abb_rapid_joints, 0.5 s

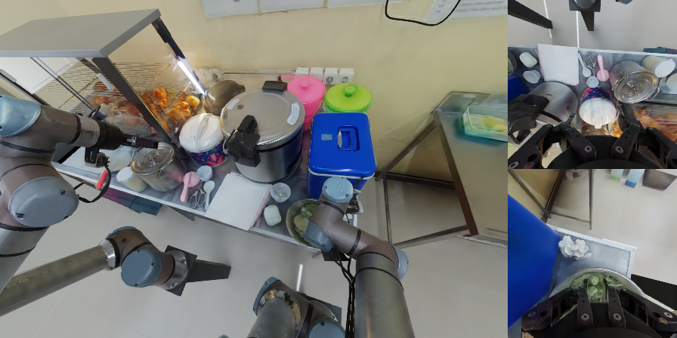R joints 74 -99 138 -132 -98 -119, 362 -310 89, 0 -14 -99, -97 -24 3, 33. L joints 73 -127 112 -103 -81 -16, 372 378 432, 50 2 -87, -3 100 0, 88. Camera 122 -164 847, 47 27 -84, 29 -95 -14
T_ROB_R: MoveAbsJ [74.2,-99.1,138.3,-131.7,-98.0,-119.3], vmax, fine, tool0;
T_ROB_R: g_MoveTo 33.4;
T_ROB_L: MoveAbsJ [72.9,-126.9,112.2,-103.2,-80.7,-15.8], vmax, fine, tool0;
T_ROB_L: g_MoveTo 87.6;

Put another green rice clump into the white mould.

T_ROB_R: MoveAbsJ [73.6,-95.2,140.5,-137.7,-97.9,-119.9], vmax, fine, tool0;
T_ROB_R: g_MoveTo 33.8;
